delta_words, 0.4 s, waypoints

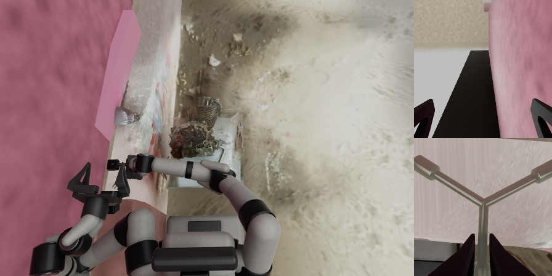R -358 1014 292, -48 87 -4, -8 1 100, 13. L -284 603 191, 0 10 100, -100 -2 0, 89. Camera 1707, -1 91 41, 100 1 0

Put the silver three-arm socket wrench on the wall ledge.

R left 20 down 36 near 6 tipaway 0 close 13 L right 0 tipaway 0 open 1
